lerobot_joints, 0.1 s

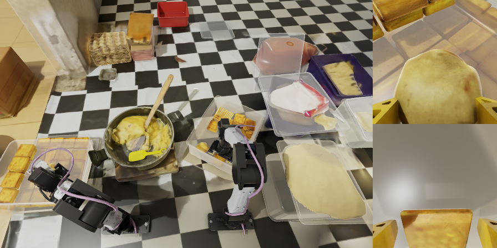R joints 1 106 65 -52 -1 31, 305 -222 21, -5 2 -100, -51 -86 1, 73. L joints 63 84 36 15 8 5, 203 572 107, 50 67 -55, 80 -60 1, 59. Camera -108 -17 967, 55 -3 -83, -3 -100 1
{"right_j1.pos": 0.9, "right_j2.pos": 105.8, "right_j3.pos": 65.3, "right_j4.pos": -52.2, "right_j5.pos": -1.1, "right_j6.pos": 31.2, "right_grip.pos": 78, "left_j1.pos": 62.6, "left_j2.pos": 84.0, "left_j3.pos": 35.6, "left_j4.pos": 14.7, "left_j5.pos": 8.2, "left_j6.pos": 4.7, "left_grip.pos": 63}

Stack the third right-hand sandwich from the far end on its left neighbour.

{"right_j1.pos": 1.1, "right_j2.pos": 105.7, "right_j3.pos": 64.8, "right_j4.pos": -51.4, "right_j5.pos": -0.8, "right_j6.pos": 30.9, "right_grip.pos": 78, "left_j1.pos": 62.7, "left_j2.pos": 85.2, "left_j3.pos": 34.7, "left_j4.pos": 17.6, "left_j5.pos": 8.5, "left_j6.pos": 4.9, "left_grip.pos": 60}
